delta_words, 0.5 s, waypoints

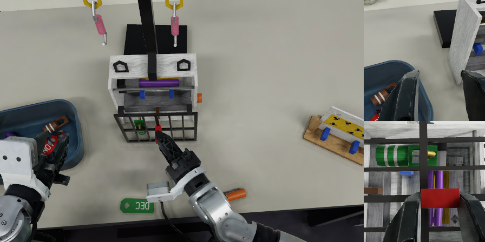R -43 611 239, -58 2 81, -2 -100 1, 24. L -217 519 204, 15 33 93, 99 1 -16, 30. Camera 709, 0 91 41, 100 0 0

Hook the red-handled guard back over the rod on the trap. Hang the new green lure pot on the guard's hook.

R left 11 down 4 away 14 tipaway 0 close 24 L right 1 down 4 near 2 tipnear 1 open 1
